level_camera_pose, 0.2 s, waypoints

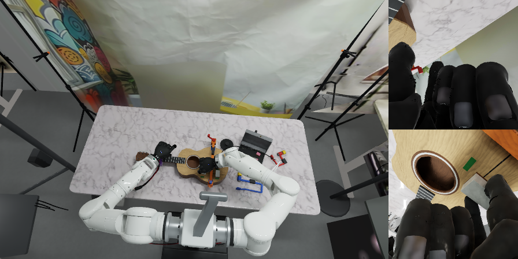R 66 1297 452, -5 96 -26, 99 1 -16, 23, tips 20 -137 207, 31 -154 192, 12 -122 113, 25 -126 115, 25 -115 98. L -146 1254 564, 43 88 18, 31 -34 89, 34, tips -18 146 192, -6 180 196, -9 130 109, -4 126 98, 9 126 85. Camera 1416, 0 87 50, 100 0 0
R517824363495596474599501484023t500500500i500500500m500500500r500500500l500500500 L464813391543588518531466589034t500500500i500500500m500500500r500500500l500500500

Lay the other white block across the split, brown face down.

R515825363496597475599501488000 L463814391543588518531466589036
